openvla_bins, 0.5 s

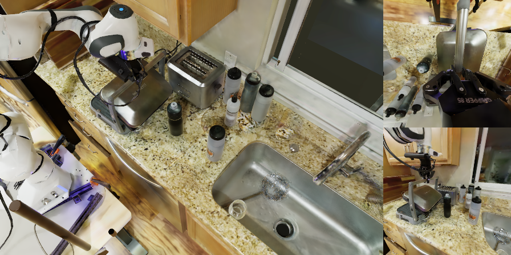R -228 -194 1146, -6 45 89, -77 -59 25, 22. Camera 1436, -1 -54 -84

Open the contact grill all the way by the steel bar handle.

171 165 125 143 112 138 0
